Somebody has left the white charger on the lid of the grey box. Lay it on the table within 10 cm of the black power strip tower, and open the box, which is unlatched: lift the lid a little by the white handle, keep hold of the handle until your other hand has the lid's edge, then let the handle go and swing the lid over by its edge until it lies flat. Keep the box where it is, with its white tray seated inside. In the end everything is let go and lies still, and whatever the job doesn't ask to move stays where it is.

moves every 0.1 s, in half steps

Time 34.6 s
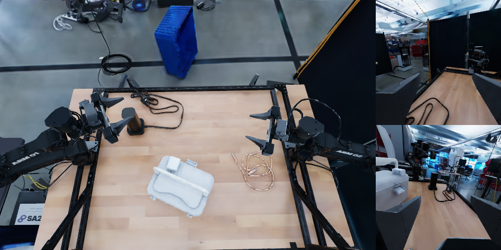C566 R557683333403502526525482595080 L447660339590495543543501410080

L508502491491496505500
L519504480482492513500
L531510466467488523495
L541516455457484529495
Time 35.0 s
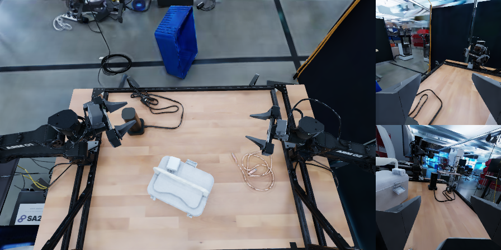C566 R557683333403502526525482595080 L452661334587512547548492413077

L556522440448478537492
L563528434440474544495
L569530423434474550492
L571534420429474553495
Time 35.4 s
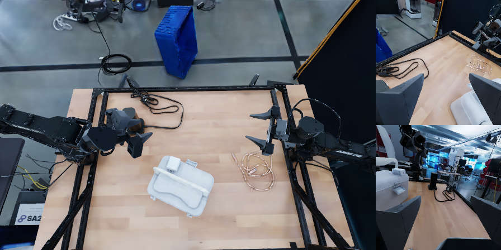C566 R557683333403502526525482595080 L465667321567558546568476430068

L572532417428474555492
L571530415430474554495
L568530414431474553492
L568526417430474552494
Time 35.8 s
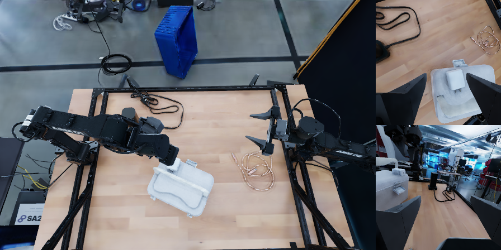C566 R557683333403502526525482595080 L480673305532593517587477457060

L549522437447482540495
L534514455465486527500
L518506478485494513500
L505502493493498504500
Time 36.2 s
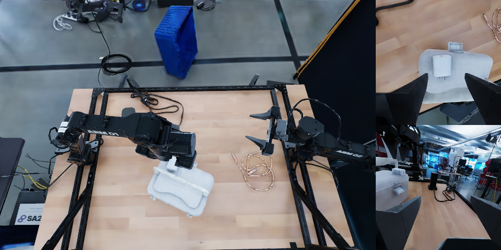C566 R557683333403502526525482595080 L486676297515599497594485469057

hold
hold
hold
hold
L499518498501498506500
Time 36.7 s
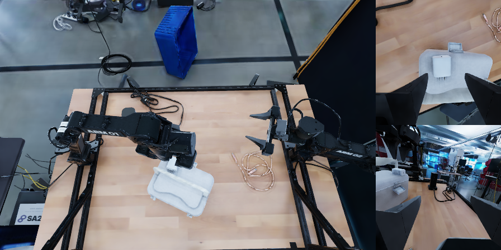C566 R557683333403502526525482595080 L486677297515599497594485468057

L499536498501498513500
L501560497502498520500
L502572499501496522500
L500560500502496515500
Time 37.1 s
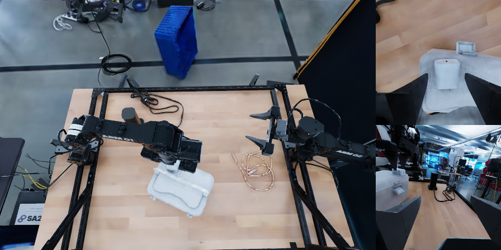C566 R557683333403502526525482595080 L486688297503600499595497470057

L500540500501498506500
L502518499501500502460
L500506500500500500460
L500498500500500500460
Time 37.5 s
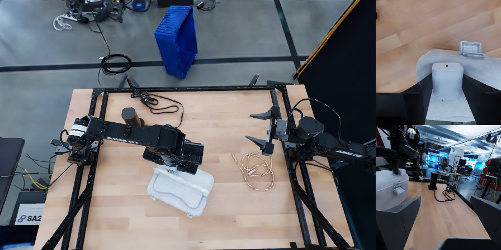C566 R557683333403502526525482595080 L487692297501600499595499470039

L501500502500498500461
L500500500500500500461
L500500500500500500461
hold
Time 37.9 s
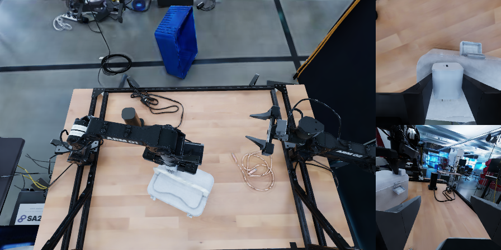C566 R557683333403502526525482595080 L487692297501600499596499471039

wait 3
L503484505499500498490
L506466510
L499470547501528497490
L486484580502556499490
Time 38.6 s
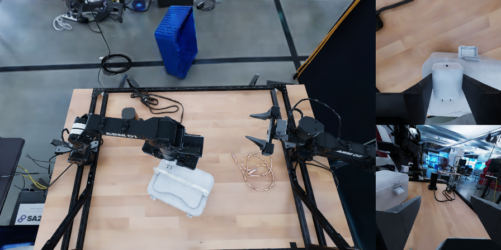C566 R557683333403502526525482595080 L486687303501600499592498460039

L471510590500578504490
L458528584502584511490
L443548570502588511490
L433558559502590508490
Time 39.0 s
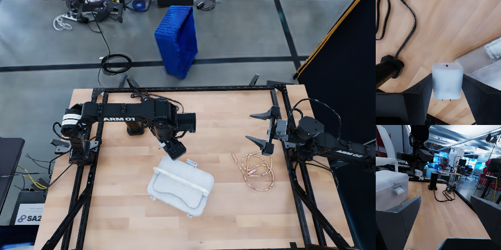C566 R557683333403502526525482595080 L477694319495600500554503416039

L422566549501590506490
L417570543500590507490
L414574538500590507490
L414576538500592507490
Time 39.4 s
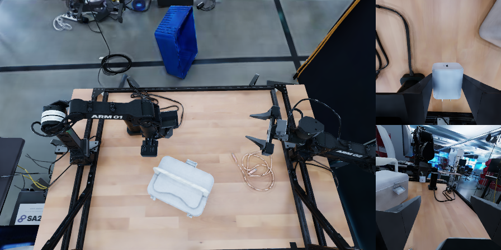C566 R557683333403502526525482595080 L460708327491600503494503400039

L419578535500586504490
L424580532500578504490
L454578520500546504490
L484572509501520502490
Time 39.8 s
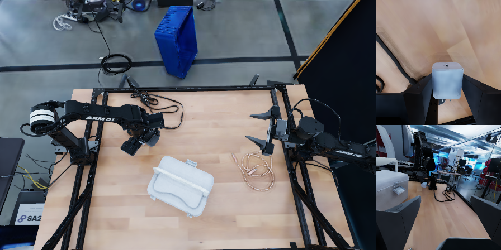C566 R557683333403502526525482595080 L448723333490599507451501413039

L498552501
L500534500
L500514500500500500519
L501506502499500498519
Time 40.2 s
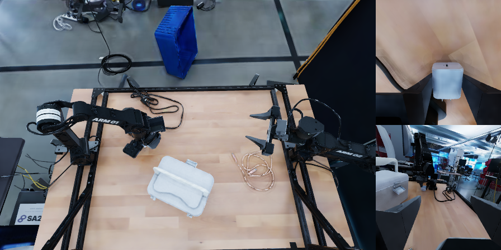C566 R557683333403502526525482595080 L448729333491599507451502413047

L500500500499500498517
hold
hold
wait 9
L502482499
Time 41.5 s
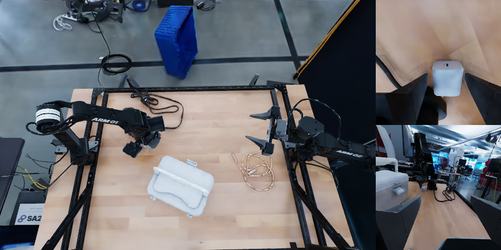C566 R557683333403502526525482595080 L448729333492599507451502413057

L502466499
L508428486486492492500
L512400472472486484500
L521390453452474468500
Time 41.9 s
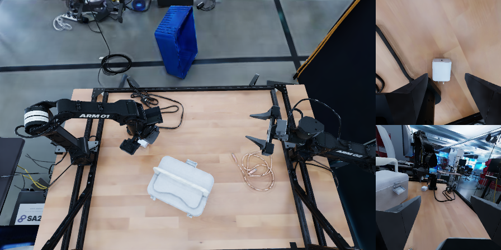C566 R557683333403502526525482595080 L450714329499600494457494410057

L525400439438468460500
R491494489497500499500 L529406435430464455500
R483488478 L529408435430464455500
R467474459494504501492 L529422437428464456496
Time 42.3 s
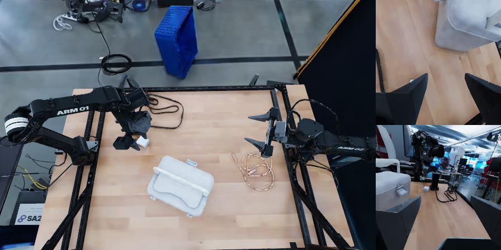C566 R554682330403503526525483595079 L455695317535582454473462412056

R458466448491506501492 L527434438428464456500
R445454428487508498487 L523450443435468459500
R433454416488508495491 L519462450442472464500
R426454404487508494487 L518478462454476471500
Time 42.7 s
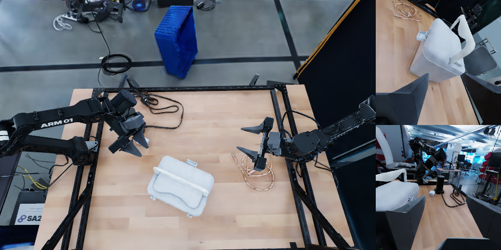C566 R543673315405507531530488595064 L460686306565544438477434429054

R426452407487510494491 L514484469464482477500
R424456403484508493487 L510488473470484480500
R421458402485508495491 L509492476471486482500
R422476400487508494490 L509490479472486484500
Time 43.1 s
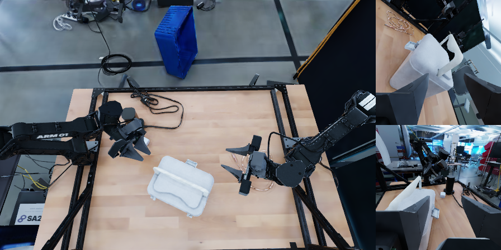C566 R527666295408515535534494594049 L463683301577520439474423442054

R421490398487508494494 L509490479474486483500
R425512405487508494500 L509492479474486483500
R429526412487508494500 L509494479472486484500
R451528438493504495500 L507492480475488484500
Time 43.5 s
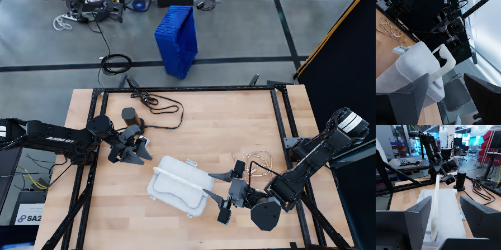C566 R512670277410522538539500592045 L465682297583499445469417454054

R468518461494502497500 L507492484479488487500
R485508481 L504496491489494493500
R496502493
hold
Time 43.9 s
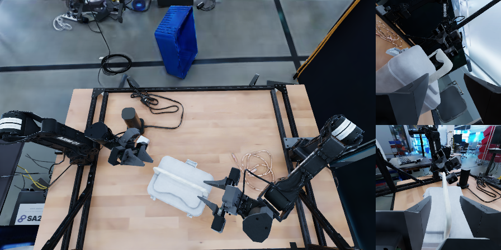C566 R510671273411524539540502592045 L465681295585492449467415459054

hold
hold
hold
R493508504
R486516508498500501500
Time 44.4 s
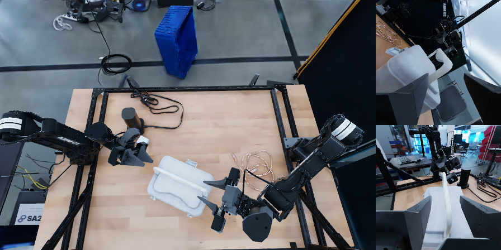C566 R509672273411524538540502592045 L465681295585492448467415459054

R475528517
R469536518499502503500
R473532513
R482522508
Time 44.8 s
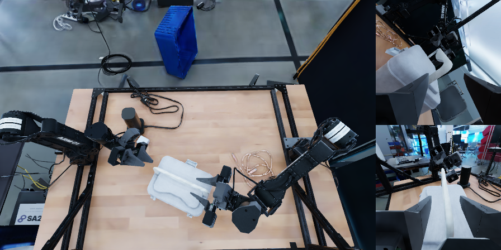C566 R504678277411523539541503591045 L465681295585492448467415459054

R490510503500500500460
R497504502500500500460
R501502502500500500469
R502502499500500500488
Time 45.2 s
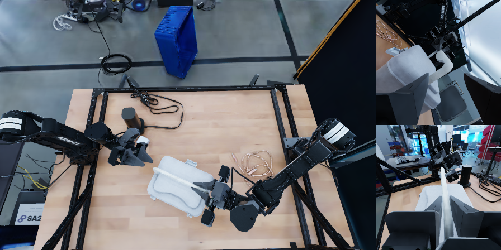C566 R503679277411523539541504591011 L465681295585492448467415459054

R500500500499500498490
R500500500499500498490
R500498500500500500490
R498496497506500499490
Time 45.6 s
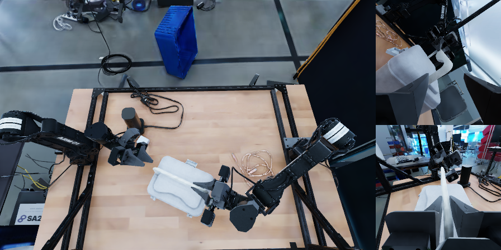C566 R503679277411524539541503591010 L465681295585492448467415459054

R496494493511500496490
R493482483522500490490
R491476475530500485490
R489476472537502484490
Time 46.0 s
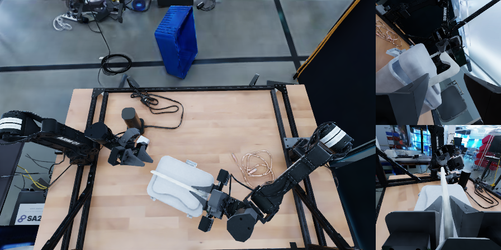C566 R501676273413524543540484590010 L465681295585492448467415459054

R489480472537502484490
R487484473537502484490
R486484471537500484490
R488490470538500483490
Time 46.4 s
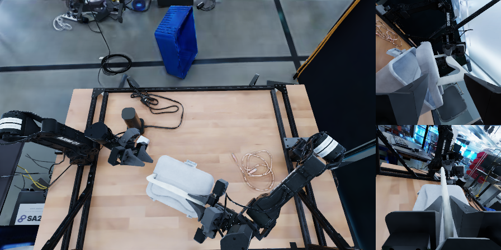C566 R499673267415521549537457583010 L465681295585492448467415459054

R489492472538502483490
R490496474538502483490
R488494475537502484490
R491496480526500490490
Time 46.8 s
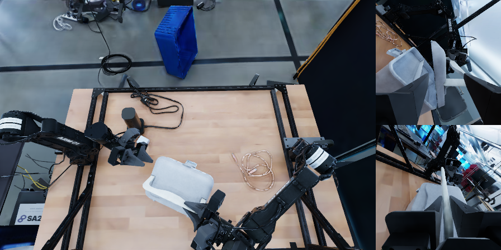C566 R496673262418518554530433568010 L465681295585492448467415459054

R495496487517500493490
R498498497507500496490
hold
hold
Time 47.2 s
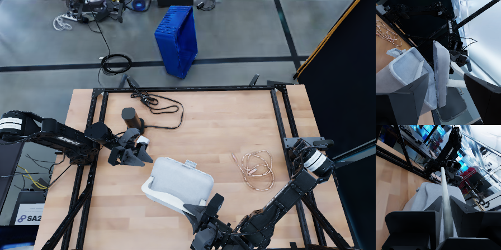C566 R496673261418517554528429565010 L465681295585492448467415459054

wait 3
L510498494
L523498487
L536498479
L545496474499500503500
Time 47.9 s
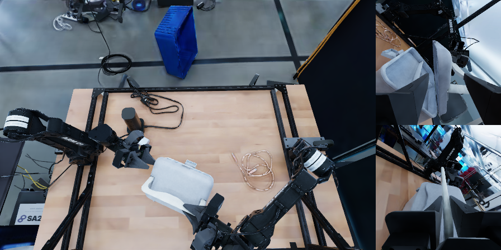C566 R496673261418517554528429565010 L470681292585492448467415459054

L540496477
L528498484
L512500493500500500460
L503500498500500500460
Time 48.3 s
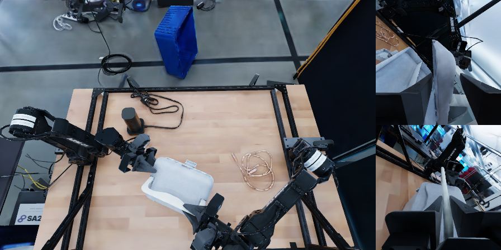C566 R496673261418517554528429565010 L475680289585493448468415459032

L500500500500500500469
L500500500500500500489
L500500500500500500491
L500500500500500500491
L500500500500500500491
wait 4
R500500500500500500534
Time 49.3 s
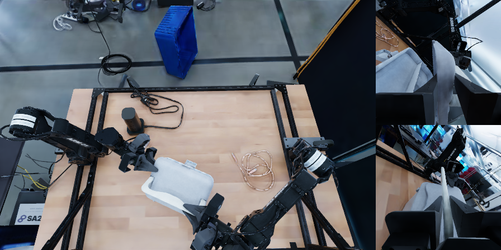C566 R496673261418517554528429565013 L475680289585493448468415459020

R500500500500500500534
R499500503500502500527
R499502498500500500508
hold
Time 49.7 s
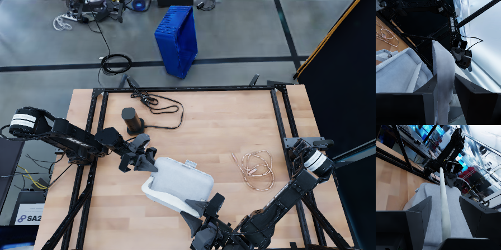C566 R496672261418517555529430565043 L475680289585493448468415459020

hold
hold
R511502491
R523498484502498499500
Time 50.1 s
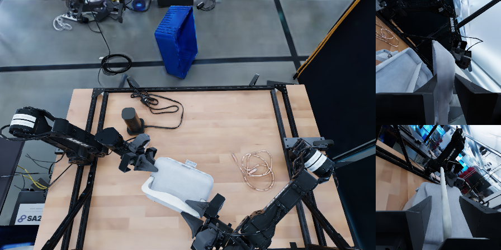C566 R497672260418517555528429565043 L475680289585493448468415459020

R554496462500490500500
R577494449500484500500
R592496447500480500500
R594500451500480500500
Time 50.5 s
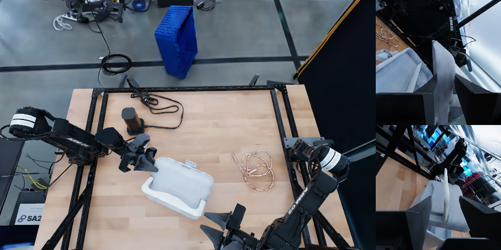C566 R512671250412517545521429567043 L475680289585493448468415459020

R569502467500484500500 L500496496505500497490
R545500481500490500500 L498492492510500497490
R519500493 L494484485520500491490
R507498496 L490476478530500488490
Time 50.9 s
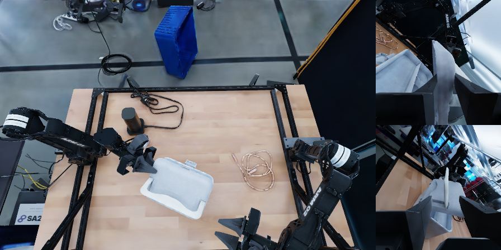C566 R521671246410517539517429568043 L474678287585494448464420451020

L485470465542500481490
L481468455552500477490
L480470449555498475490
L479476447555500475490
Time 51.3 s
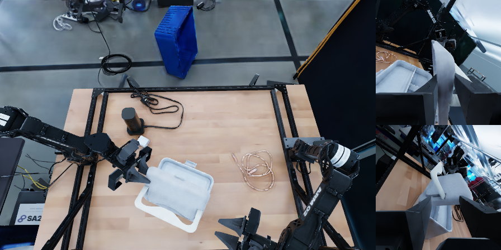C566 R521671246410517540517429568043 L470672278584500446454449428020

L476484447555500475490
L475488445555498475490
L474496443555498475490
L474502443558498476490
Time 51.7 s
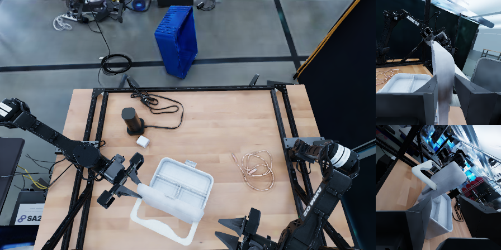C566 R521671246410517540517429568043 L465670266585505448448488415020

L477512444556498477490
L477516444555500475490
L477524448555500475490
L477530448558498476490
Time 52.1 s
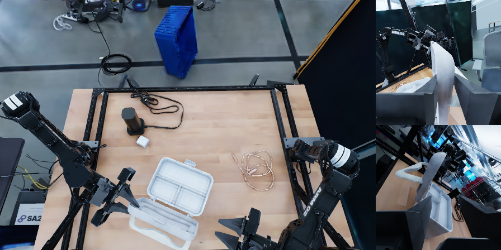C566 R521671246410517540517429568043 L460673255586510450450530419020

L480538454558498476490
L482542457558498476490
L484548463556498477490
L486552467555498475490
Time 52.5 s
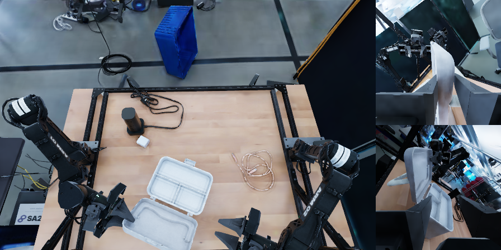C566 R521671246410517540517429568043 L457682246589514456459567439020

L489556472555498475490
L489558476557498474490
L493560483558498476490
L496562489556498477490
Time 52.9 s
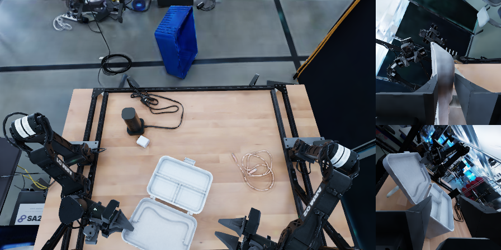C566 R521671246410517540517429568043 L455694242591515462473592471020

L497556495548500479490
L499550498542500481490
L500540500535500485490
L501532502529498486490
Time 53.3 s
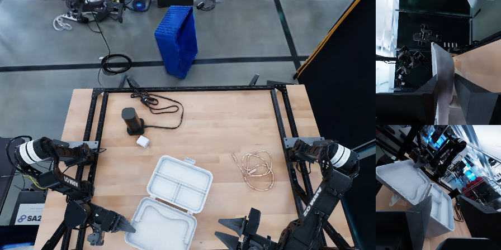C566 R521671246410517540517429568043 L455704241593514466485599498020

L501522502520500491490
L501516502515500494490
L501508502507500496540
L498502501502500499540
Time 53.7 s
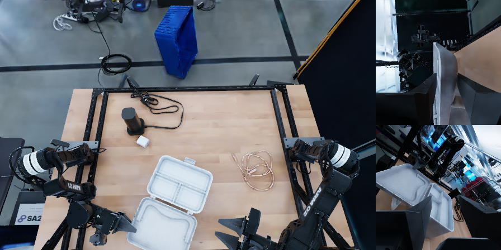C566 R521671246410517540517429568043 L455706242594513468489599507039

L500498500500500500531
L499500498500500500512
hold
hold
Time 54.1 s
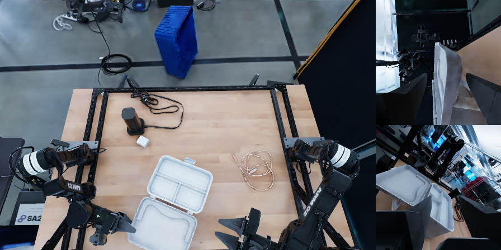C566 R521671246410517540517429568043 L455707242594513468489599507060

hold
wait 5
L487500505501508502500
L475500509501518502500
L456500516502532503500
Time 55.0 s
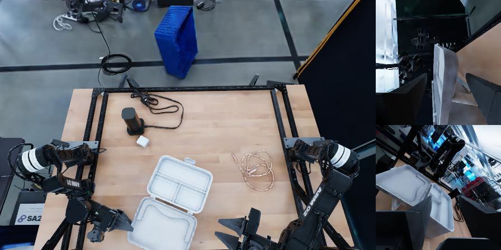C566 R521671246410517540517429568043 L451707243591514461488599508060

L442498515502542503500
L454476513503528505500
L474456508502510508500
L485448506505500509500
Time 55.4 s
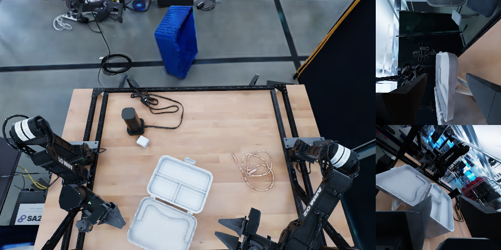C566 R521671246410517540517429568043 L444701246583519447485598512060

L487444505502500508500
L490452503
L493462504502500503500
L497478502
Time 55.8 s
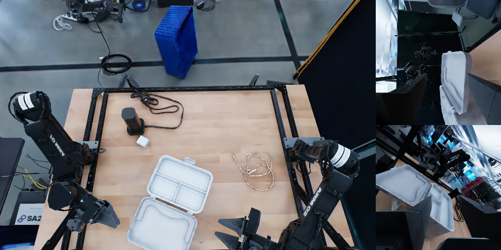C566 R521671246410517540517429568043 L442692246582522447482598513060

L499492498
L500498500
hold
hold
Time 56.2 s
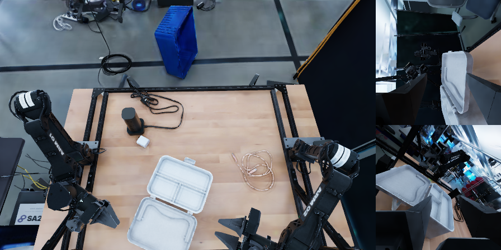C566 R521671246410517540517429568043 L442692246582522447482598513060

hold
hold
hold
hold
